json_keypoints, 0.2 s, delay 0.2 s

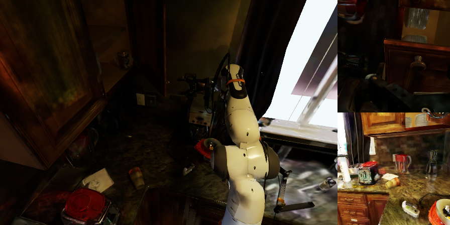R 681 -114 572, 51 85 -12, -2 15 99, 88. Camera -63 316 1062, 70 -35 -62, -45 -89 0
{"arm": {"points": [619.4, -216.1, 585.9, 682.1, -122.1, 518.6, 679.7, -105.9, 625.0]}}

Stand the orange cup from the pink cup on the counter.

{"arm": {"points": [600.1, -176.0, 556.7, 654.7, -83.9, 480.5, 638.6, -52.8, 581.7]}}
